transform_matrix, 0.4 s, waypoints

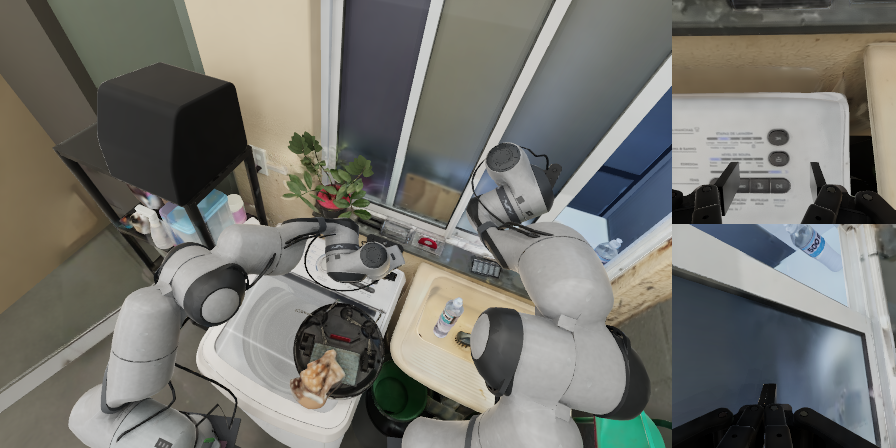R 708 -574 636, 47 -56 -68, -66 29 -69, 0. L 556 -175 310, 40 -14 -91, -34 -94 0, 61. Camera -51 -57 1315, 63 4 -78, 10 -99 3
right matrix: -0.586 -0.660 0.471 0.708 -0.776 0.289 -0.561 -0.574 0.234 -0.694 -0.681 0.636; gripper: 0.000
left matrix: 0.854 -0.336 0.399 0.556 -0.306 -0.942 -0.138 -0.175 0.422 -0.005 -0.907 0.310; gripper: 0.061

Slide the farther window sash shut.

right matrix: -0.571 -0.612 0.547 0.728 -0.794 0.243 -0.557 -0.638 0.208 -0.752 -0.625 0.648
left matrix: 0.854 -0.336 0.398 0.556 -0.306 -0.942 -0.138 -0.175 0.421 -0.004 -0.907 0.310
